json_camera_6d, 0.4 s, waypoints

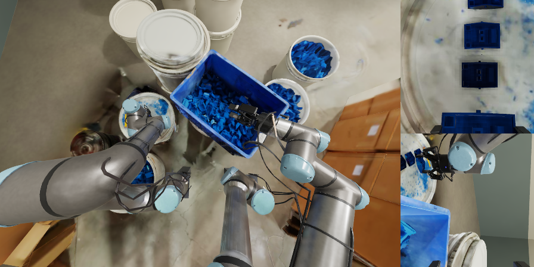R 134 -100 490, -82 -42 38, -28 -28 -92, 70. L -387 -93 873, -10 15 98, -4 -99 15, 67. Camera 1308, -1 -13 -99
{"right": {"position": [0.134, -0.100, 0.490], "rotation": [-0.493, 0.862, -0.115, -0.280, -0.282, -0.918], "gripper": 0.070}, "left": {"position": [-0.387, -0.093, 0.873], "rotation": [-0.994, 0.025, -0.107, -0.041, -0.988, 0.151], "gripper": 0.067}}

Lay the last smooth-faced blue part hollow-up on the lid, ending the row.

{"right": {"position": [0.134, -0.100, 0.490], "rotation": [-0.493, 0.862, -0.116, -0.279, -0.283, -0.918], "gripper": 0.071}, "left": {"position": [-0.379, -0.077, 1.017], "rotation": [-0.985, 0.034, -0.171, -0.057, -0.990, 0.133], "gripper": 0.028}}
